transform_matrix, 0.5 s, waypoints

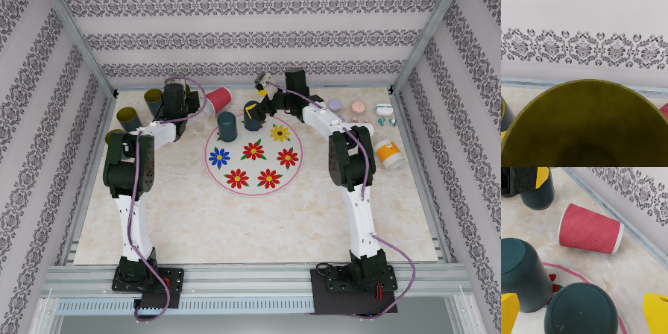R 567 -8 138, 41 80 -43, 89 -46 -1, 87. L 605 252 132, 92 8 -39, 9 -100 -1, 68. Camera -162 -1 955, 50 1 -87, 0 -100 -1
right matrix: 0.212 0.886 0.413 0.567 0.376 -0.464 0.802 -0.008 0.902 -0.015 -0.431 0.138; gripper: 0.087
left matrix: 0.386 0.086 0.919 0.605 0.027 -0.996 0.082 0.252 0.922 -0.007 -0.386 0.132; gripper: 0.068

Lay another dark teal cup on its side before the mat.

right matrix: 0.180 0.902 0.392 0.545 0.437 -0.430 0.790 -0.017 0.881 0.030 -0.472 0.139
left matrix: 0.482 0.042 0.875 0.573 0.032 -0.999 0.030 0.238 0.876 0.013 -0.483 0.134; gripper: 0.062
